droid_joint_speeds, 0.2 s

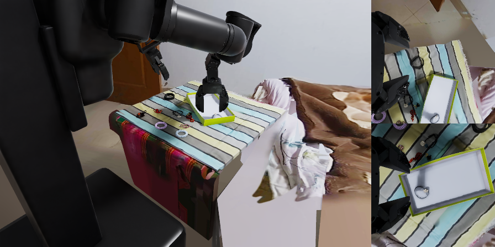R joints -74 -26 85 -71 -99 72 -28, 473 -130 51, 10 2 -100, 62 -79 4, 68. L joints -59 46 -60 -90 106 65 44, 505 200 119, 33 -12 -94, -34 -94 0, 78. Camera -368 -674 622, 65 54 -54, 64 -77 0

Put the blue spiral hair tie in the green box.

[0.21, -0.19, -0.20, -0.38, -0.93, 0.00, -1.13, 0.15, 0.00, 0.00, 0.00, 0.00, 0.00, 0.00, 0.00, 0.06]
